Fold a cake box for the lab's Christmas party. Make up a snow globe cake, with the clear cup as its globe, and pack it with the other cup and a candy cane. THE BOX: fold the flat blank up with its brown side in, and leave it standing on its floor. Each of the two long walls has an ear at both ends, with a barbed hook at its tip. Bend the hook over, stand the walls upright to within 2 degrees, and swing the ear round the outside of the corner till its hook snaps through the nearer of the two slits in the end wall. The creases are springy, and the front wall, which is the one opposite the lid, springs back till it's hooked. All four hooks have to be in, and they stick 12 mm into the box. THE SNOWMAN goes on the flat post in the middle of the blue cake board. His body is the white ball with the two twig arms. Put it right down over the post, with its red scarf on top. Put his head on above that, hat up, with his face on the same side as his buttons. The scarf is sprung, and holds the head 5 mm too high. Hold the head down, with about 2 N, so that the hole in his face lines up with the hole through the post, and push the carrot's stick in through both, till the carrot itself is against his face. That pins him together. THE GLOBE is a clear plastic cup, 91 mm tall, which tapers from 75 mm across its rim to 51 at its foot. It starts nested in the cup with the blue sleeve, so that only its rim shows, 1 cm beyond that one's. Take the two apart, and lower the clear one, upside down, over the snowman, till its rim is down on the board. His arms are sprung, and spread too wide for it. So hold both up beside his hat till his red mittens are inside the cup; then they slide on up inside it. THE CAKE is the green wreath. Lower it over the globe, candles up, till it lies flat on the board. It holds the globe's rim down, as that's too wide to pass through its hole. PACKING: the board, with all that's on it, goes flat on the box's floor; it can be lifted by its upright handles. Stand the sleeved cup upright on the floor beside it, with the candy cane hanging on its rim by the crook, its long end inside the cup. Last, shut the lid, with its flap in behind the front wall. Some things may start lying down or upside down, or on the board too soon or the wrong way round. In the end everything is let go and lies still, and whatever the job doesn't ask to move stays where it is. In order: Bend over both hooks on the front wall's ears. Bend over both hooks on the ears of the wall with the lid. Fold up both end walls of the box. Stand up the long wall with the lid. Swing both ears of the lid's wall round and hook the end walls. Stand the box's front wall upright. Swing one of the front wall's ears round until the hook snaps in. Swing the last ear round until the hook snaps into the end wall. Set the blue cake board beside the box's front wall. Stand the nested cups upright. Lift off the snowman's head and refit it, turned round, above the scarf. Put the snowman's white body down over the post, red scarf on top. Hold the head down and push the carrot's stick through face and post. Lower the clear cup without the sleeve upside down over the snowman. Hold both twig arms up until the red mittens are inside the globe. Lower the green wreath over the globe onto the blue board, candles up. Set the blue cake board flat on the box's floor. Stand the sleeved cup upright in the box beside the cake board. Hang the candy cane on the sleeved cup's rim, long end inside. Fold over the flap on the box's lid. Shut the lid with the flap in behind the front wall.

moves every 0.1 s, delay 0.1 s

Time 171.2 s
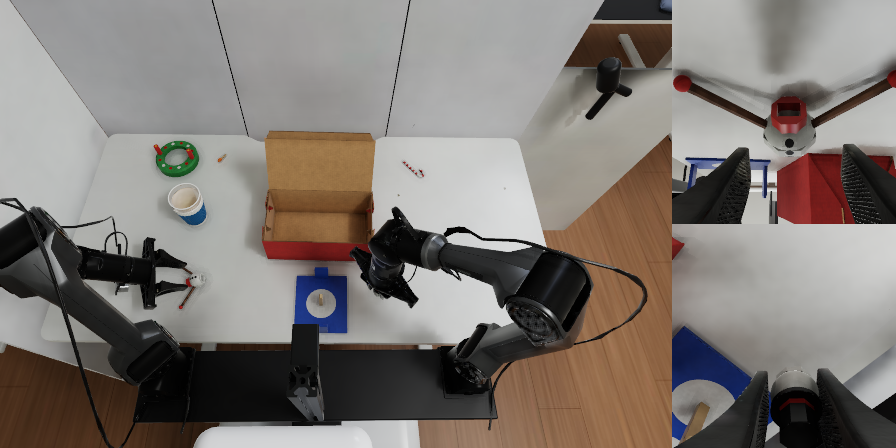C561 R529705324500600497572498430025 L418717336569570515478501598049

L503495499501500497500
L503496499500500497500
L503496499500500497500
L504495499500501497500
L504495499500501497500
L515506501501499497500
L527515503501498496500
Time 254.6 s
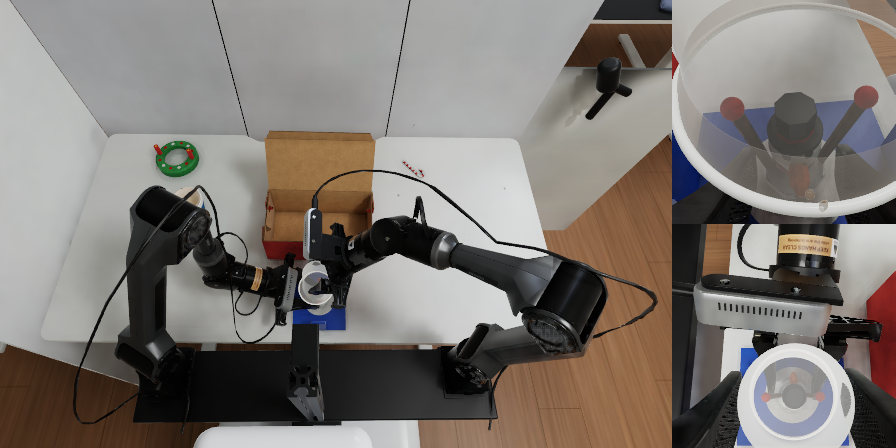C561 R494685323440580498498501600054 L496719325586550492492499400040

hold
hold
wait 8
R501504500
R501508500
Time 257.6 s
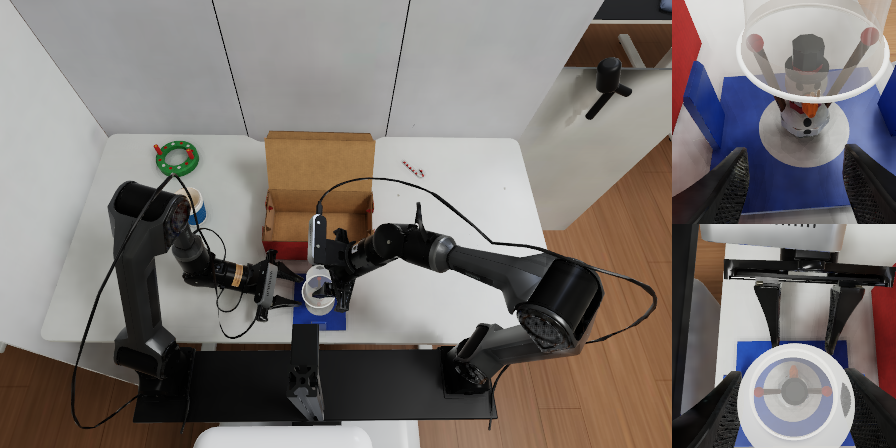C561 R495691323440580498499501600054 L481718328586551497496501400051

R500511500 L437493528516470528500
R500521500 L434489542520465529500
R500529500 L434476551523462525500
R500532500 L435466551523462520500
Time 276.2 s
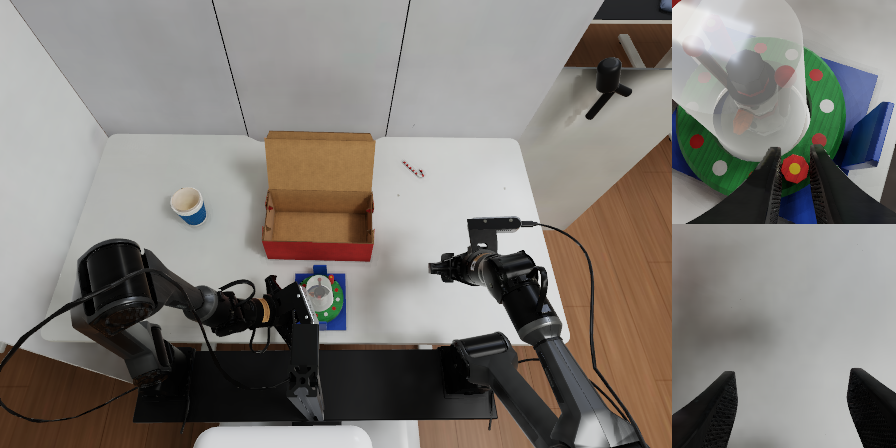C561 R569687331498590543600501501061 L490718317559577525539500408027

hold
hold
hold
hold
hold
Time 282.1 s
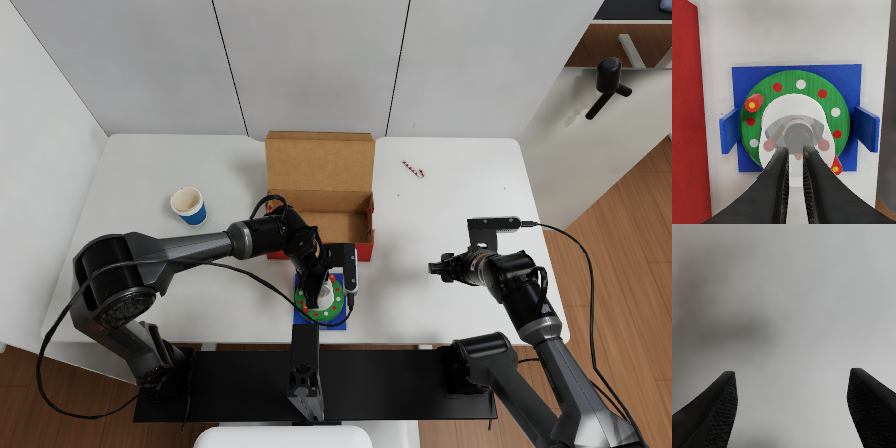C561 R569687331498590543600501501061 L499696326520598500501499400007

hold
L501509500
L501519499
L500523499
L499525499
L499523499
L499520498
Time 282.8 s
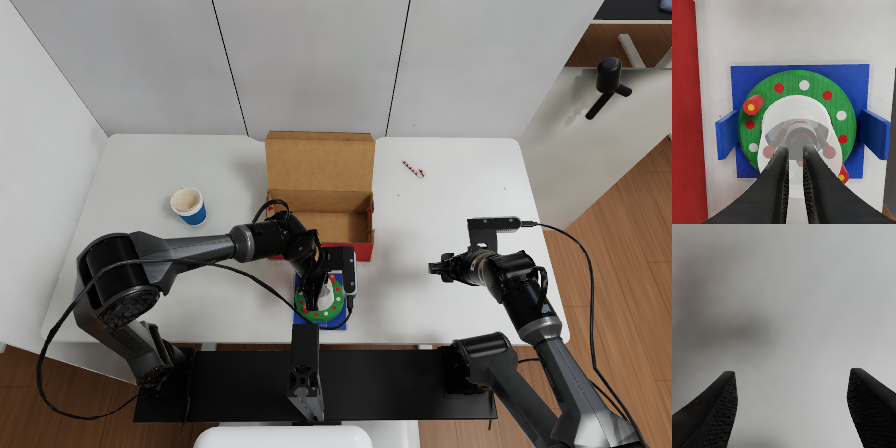C561 R569687331498590543600501501061 L498701327521598501502501400007

L500515498
L500511498
L500509498
L500508497
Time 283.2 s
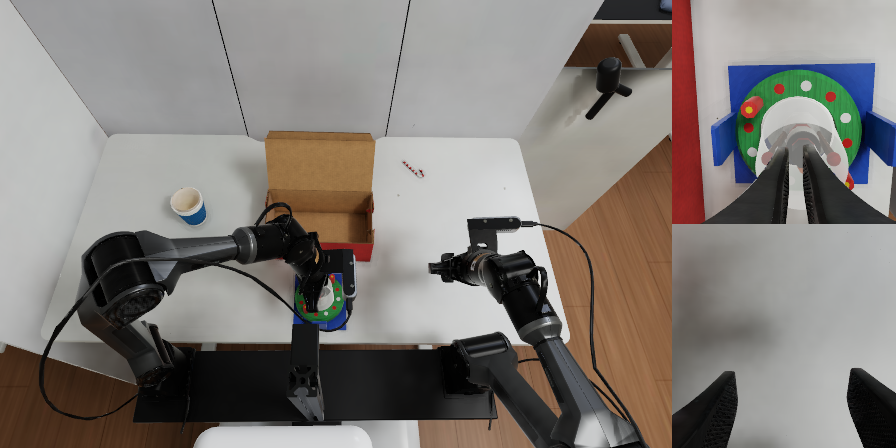C561 R569687331498590543600501501061 L498703327521598501502501400007

L499508497
L499508497
L499508497
L500508498
L499508498
L500508498
L500508497
L500508497
L500507497
L499508497
L499508498
L499507498
L499507498
L498508497
L497508497
L496508497
L496507498
L495507498
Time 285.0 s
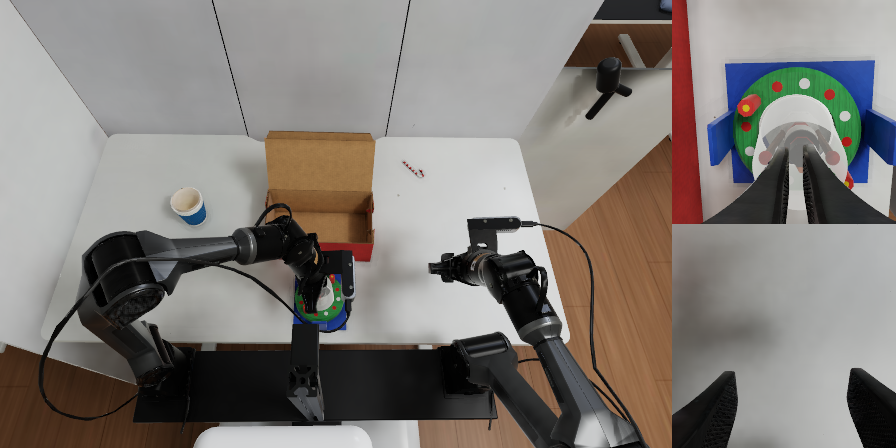C561 R569687331498590543600501501061 L498704326521598501501501400007

L494507498
L495507498
L495506498
L496506497
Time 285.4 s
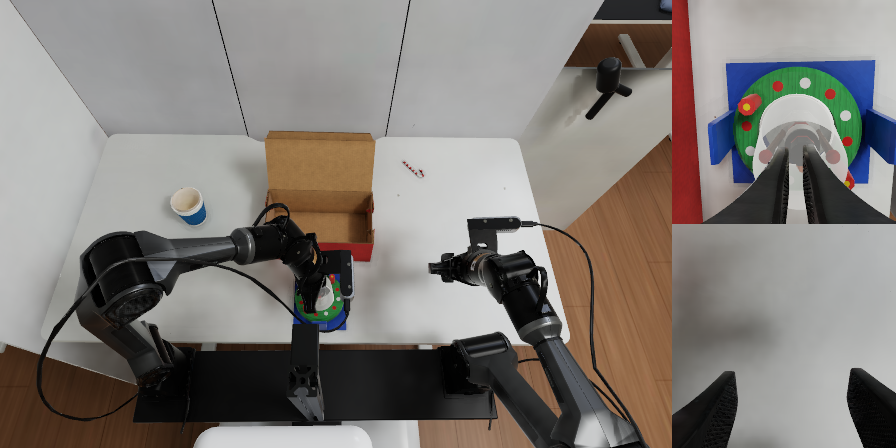C561 R569687331498590543600501501061 L498704326522598501501501400007

L495507497
L495507498
L496507497
L496506497
L496507497
L496507497
L496507497
L496506497
L496506497
L496506498
L496506498
L496506497
L496506497
L496506498
L496495497
L497484497
L486482498499500496500
L478483500500500491500
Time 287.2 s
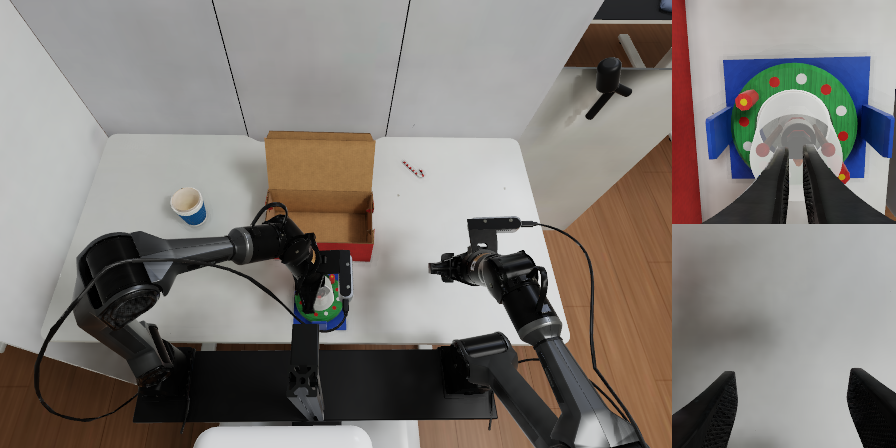C561 R569687331498590543600501501061 L496701326521598500501499400007

L465492502500500484511
L459499501500500481511
L459502502501501479513
L462501502501501480508
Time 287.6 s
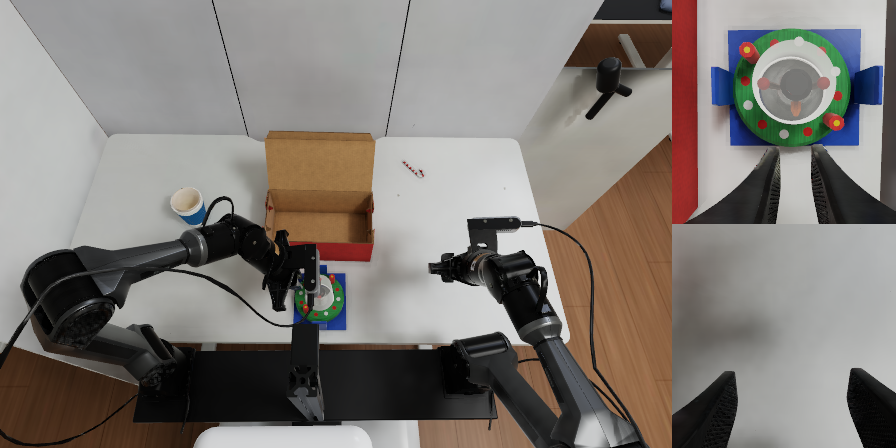C561 R569687331498590543600501501061 L482699326539592499502498400020

L478500502502501486505
L492498501502501492500
L500499500501500497500
hold
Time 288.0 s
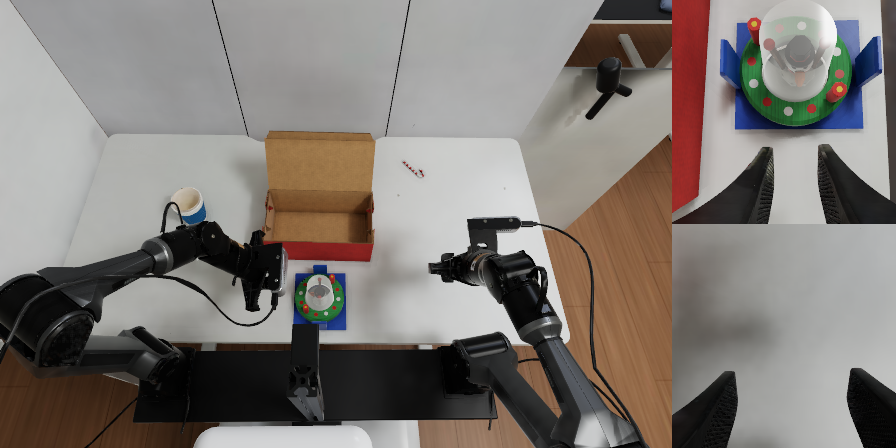C561 R569687331498590543600501501061 L476699326549587500501500400023

hold
hold
L500517499499500499491
L499533499499500499491
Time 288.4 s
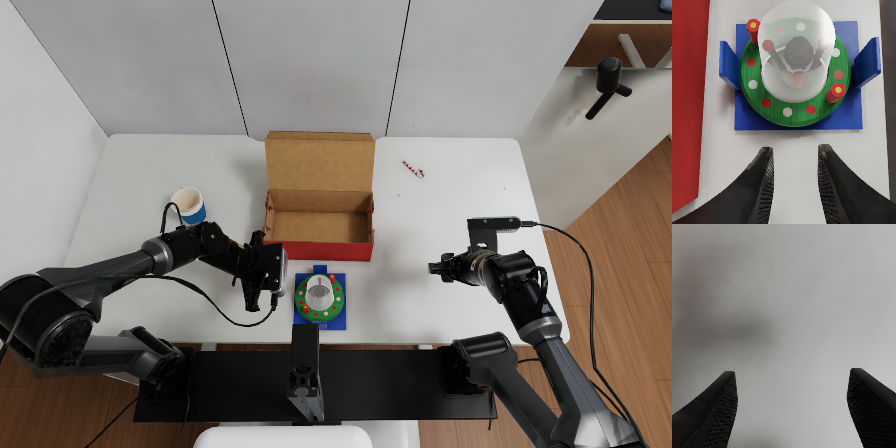C561 R569687331498590543600501501061 L476699326550587500501499400021

L499546500500500500487
L498550501500500501491
L500545501499500504490
L501539500498500507495
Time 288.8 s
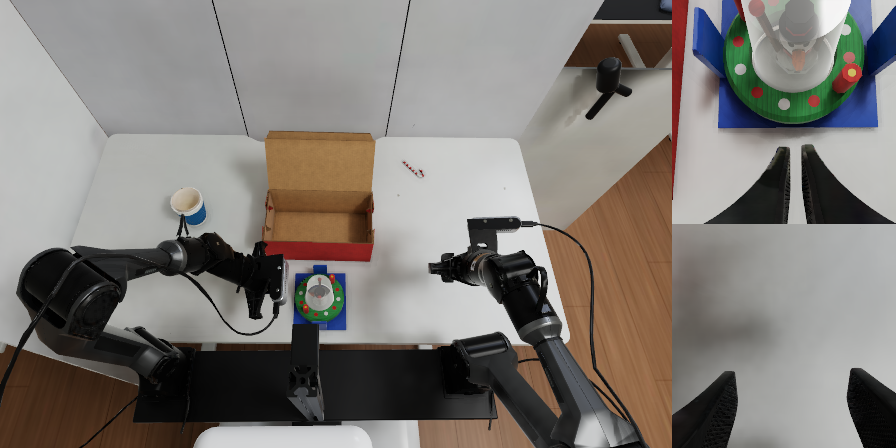C561 R569687331498590543600501501061 L476714326550587500502499400000

L503533500496499508500
L506529499496500508500
L506518500498501505500
L505509500
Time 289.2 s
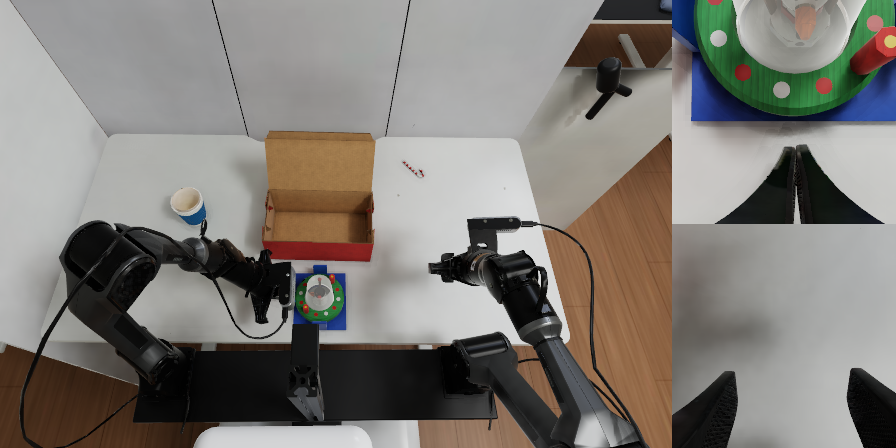C561 R569687331498590543600501501061 L476723326542591497502496400000

L505504500
L507503500
L509502500499500499500
L510502500
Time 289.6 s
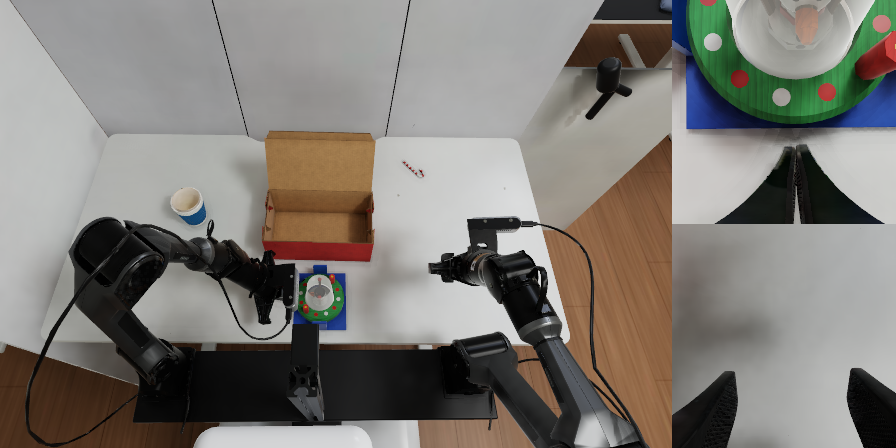C561 R569687331498590543600501501061 L477724326542591497502496400000

L510502500
L510502500
L507502500
L505502500
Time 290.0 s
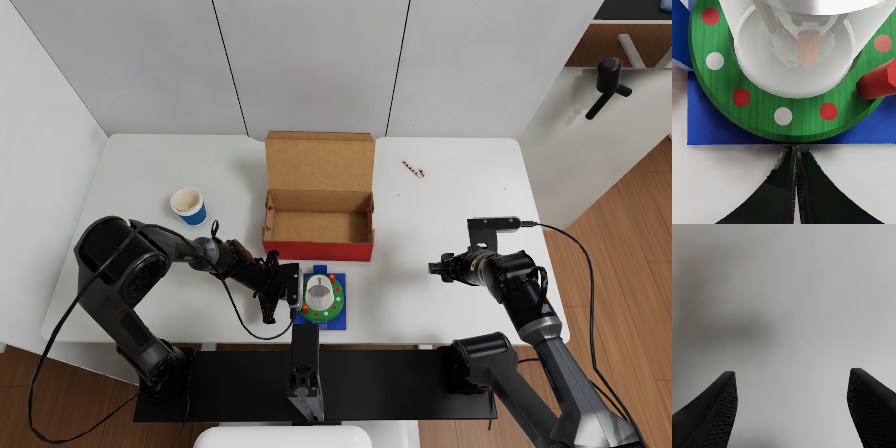C561 R569687331498590543600501501061 L480724326542591497502496400000

L503502499
L503502499
L499499499500500499500
L494497499
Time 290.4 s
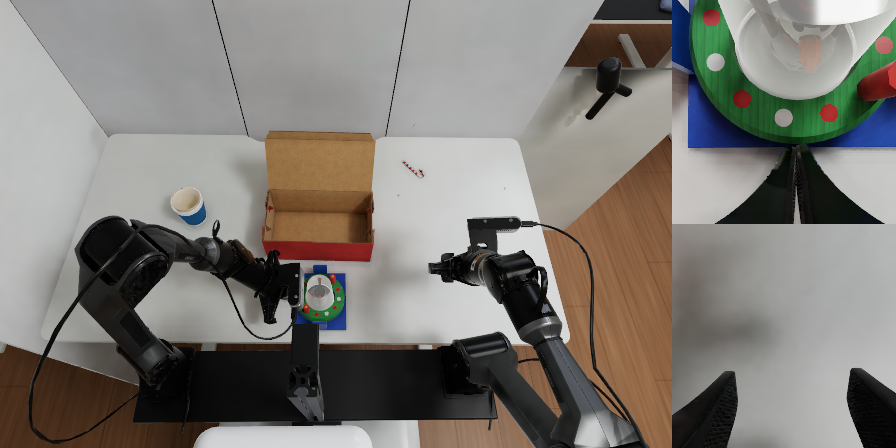C561 R569687331498590543600501501061 L480724326542591497502496400000

L490495499
L488493498
L492495497
L496498495
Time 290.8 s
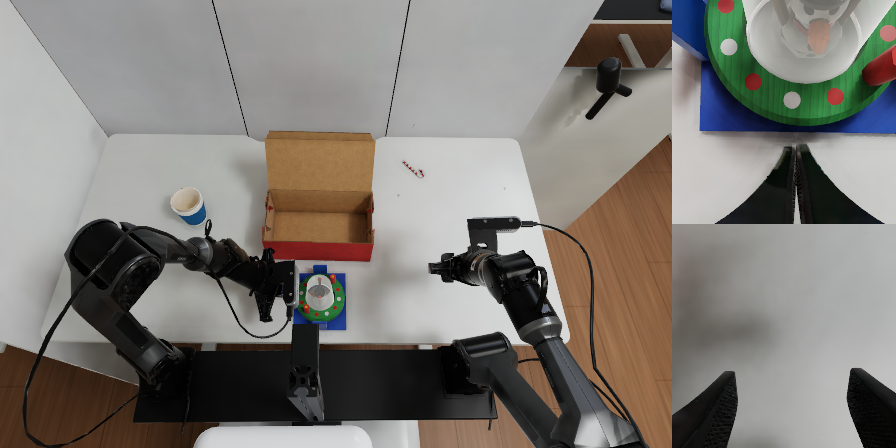C561 R569687331498590543600501501061 L477722327543590499503498400000

L499499495
L500500495
L500500495
L500500495
L500500495
L500500496
L500500496
L500500496
L500500496
L500500495
L500500495
L497486498
L493473501
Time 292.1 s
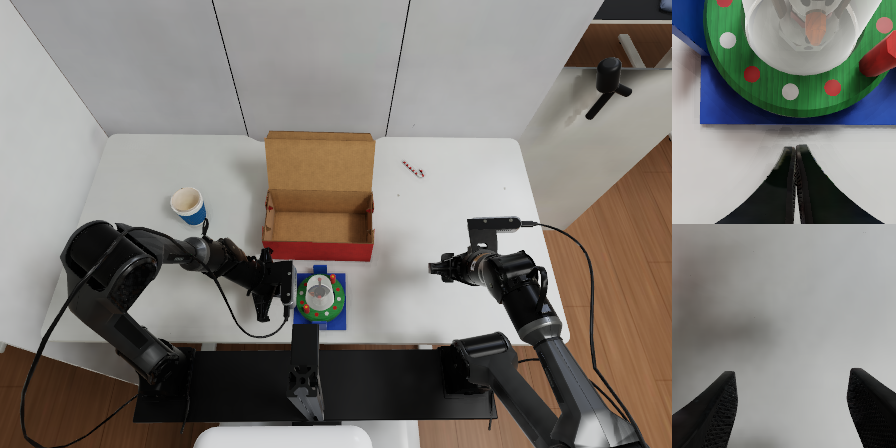C561 R569687331498590543600501501061 L476721327543590499504497400000

L489459502500500499514
L488452502502500499507
L499452513503497501520
L509456525503495504515
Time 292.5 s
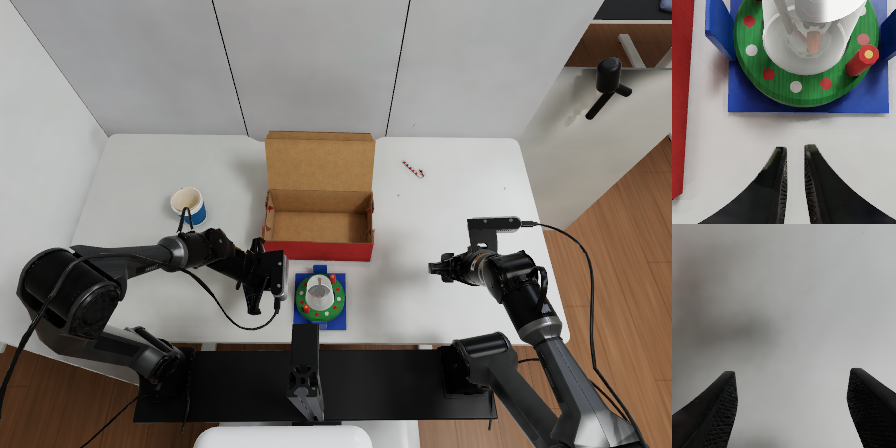C561 R569687331498590543600501501061 L474707329545589502504500400013

L532476532501498508511
L550494532498503510500
L552515522497505508500
L545526515497504506500
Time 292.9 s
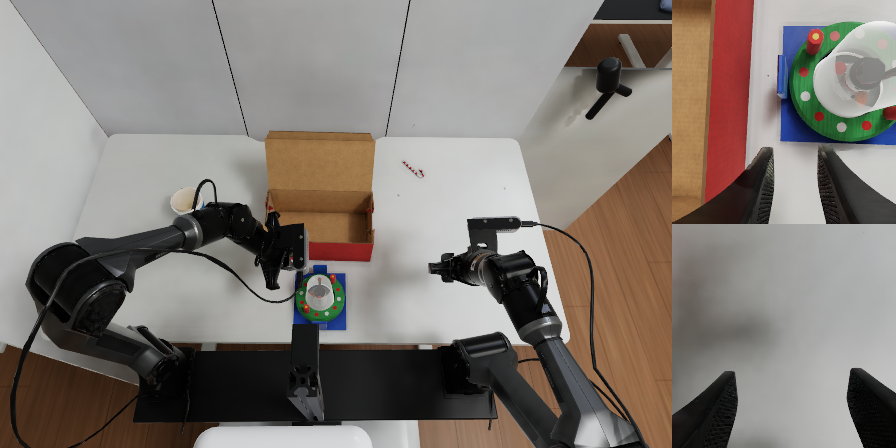C561 R569687331498590543600501501061 L487701340538593503504501400023

L526522506498503504500
L513512504
L505504503
L503502502
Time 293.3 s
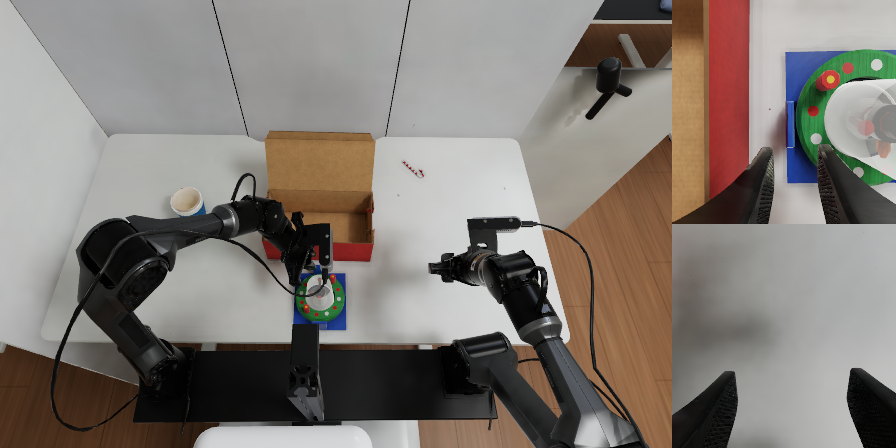C561 R569687331498590543600501501061 L492706341535594499501499400023

L503502502
L503502502
L503502502
L503502501
L502502501
L502502501
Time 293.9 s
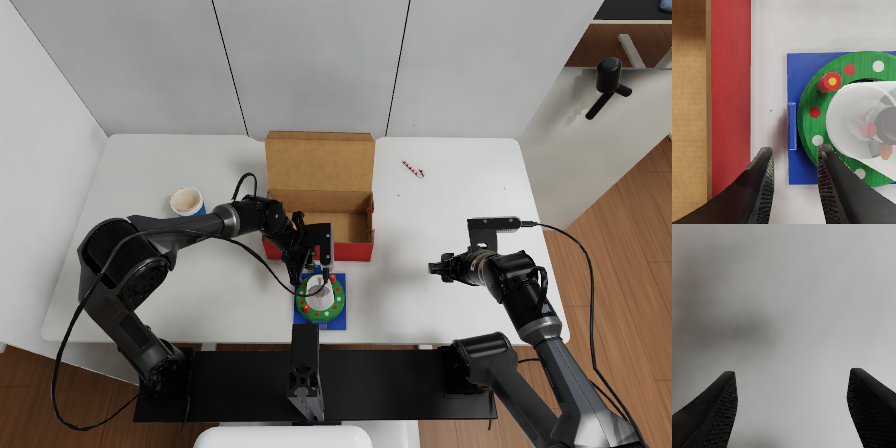C561 R569687331498590543600501501061 L493706341535594499501499400023

L502502502
L501502502
L501501502
L502501501
L501501501
L501501501
L501501502
L501501502
L501501501
L507515502
L513530503
L514533502
L513529501
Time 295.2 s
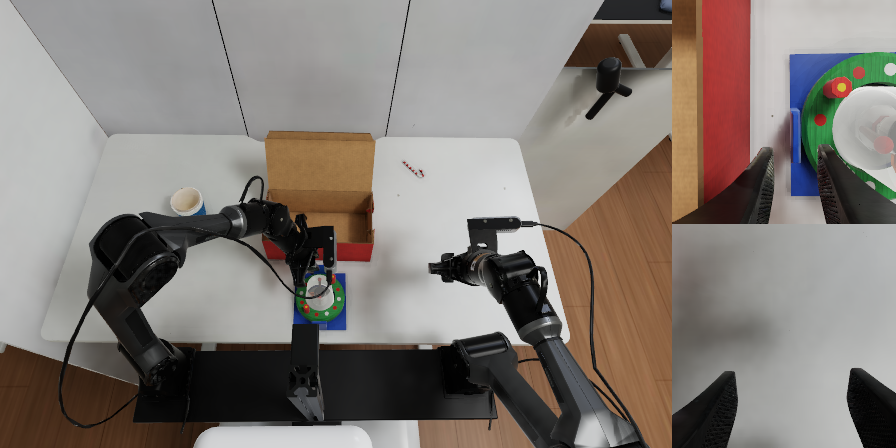C561 R569687331498590543600501501061 L495713342534594499502499400023

L508517500
L505509499
L503503499500500500477
L502502499500500500477
